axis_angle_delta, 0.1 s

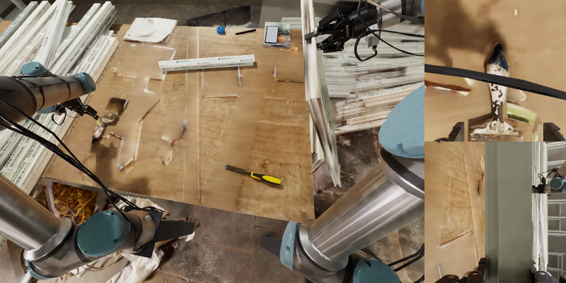R 682 -198 423, 2 86 -52, 1 52 86, 44. L 470 780 114, 0 0 -100, 14 99 0, 87. Camera 73 8 859, 41 14 -90, 16 -98 -8

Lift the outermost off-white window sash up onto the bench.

right position: 0.0 2.2 -0.5; rotation: -0.99 -0.16 0.00 2.4; gripper: 0.4
left position: 0.0 0.0 0.0; gripper: 8.7
